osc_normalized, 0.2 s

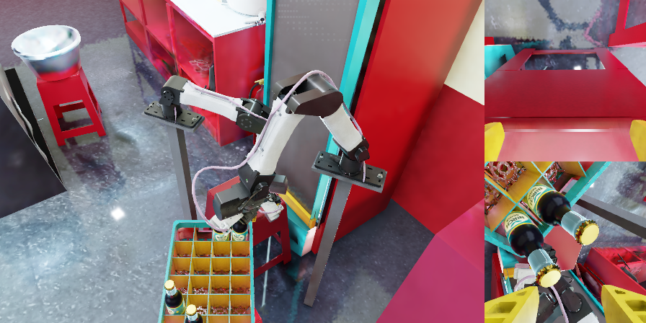R -218 -31 -70, 27 45 -85, 19 84 50, 44. L 33 -36 -407, -8 -14 -99, -85 52 -1, 90. Camera -816 -333 817, 63 29 -72, 42 -91 0

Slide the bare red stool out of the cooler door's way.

[-0.005, 0.006, 0.007, 0.009, 0.010, 0.001, 0.04, -0.001, -0.009, 0.001, -0.008, -0.004, -0.001, -0.92]
